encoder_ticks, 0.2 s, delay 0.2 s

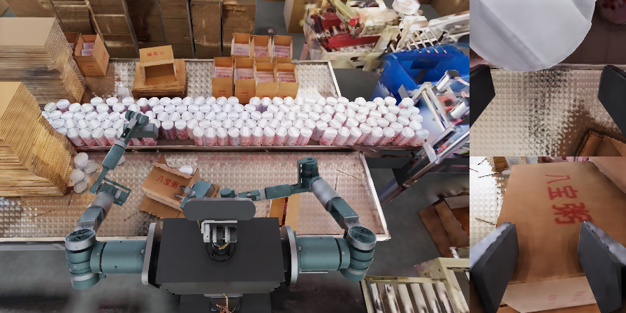R joints -31 98 -9 -86 1 40 68, 364 202 165, 45 79 -41, 87 -50 0, 40. L joints -137 -79 122 -61 -25 85 -21, 697 413 130, 25 0 -97, 0 -100 0, 74. Camera -179 -14 1314, 54 -3 -84, -2 -100 2
1697,3166,1951,1075,2061,2507,2827,40,493,1152,3436,1359,1764,3014,1805,74

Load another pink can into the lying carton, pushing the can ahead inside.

1704,3170,1949,1077,2083,2517,2822,40,442,1121,3443,1481,1765,2958,1833,72
